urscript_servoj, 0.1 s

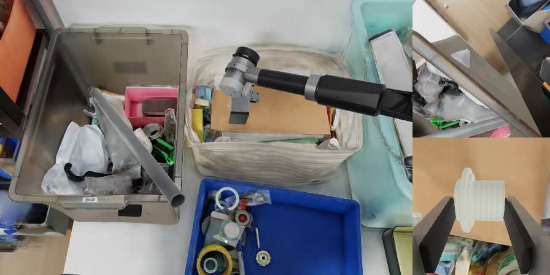R joints 3 95 -23 -62 -89 -64 -22, 635 -84 173, 24 1 -97, -97 -3 -24, 30. L joints 17 49 -52 -105 93 -133 -16, 357 436 380, -2 1 -100, 65 76 -1, 82. Camera 86 -47 998, 47 4 -88, 8 -100 0
servoj([0.0524, 1.6612, -0.4101, -1.0818, -1.5569, -1.1214, -0.3925]) # right
rq_move(162) # right
servoj([0.3011, 0.8607, -0.9021, -1.8243, 1.6312, -2.3135, -0.2800]) # left
rq_move(0) # left

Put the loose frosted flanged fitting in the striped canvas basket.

servoj([0.0511, 1.6584, -0.4119, -1.0831, -1.5568, -1.1218, -0.3912]) # right
rq_move(198) # right
